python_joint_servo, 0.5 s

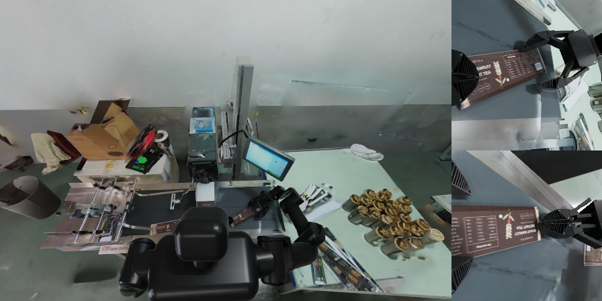R joints -23 -51 33 -73 -14 -23 91, 347 -254 14, -29 71 -64, 93 36 -3, 73. L joints 2 24 -48 -124 -22 33 -33, 296 -120 24, 32 -79 -52, -94 -19 -29, 0. Camera -125 -53 1174, 65 -4 -76, -4 -100 2
right.servo_j([-0.402, -0.890, 0.583, -1.273, -0.236, -0.402, 1.585])
right.gripper.move(0.073)
left.servo_j([0.037, 0.425, -0.835, -2.169, -0.390, 0.576, -0.578])
left.gripper.move(0.000)

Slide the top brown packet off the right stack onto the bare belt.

right.servo_j([-0.418, -0.890, 0.585, -1.273, -0.238, -0.404, 1.603])
right.gripper.move(0.074)
left.servo_j([0.039, 0.427, -0.836, -2.169, -0.392, 0.579, -0.578])
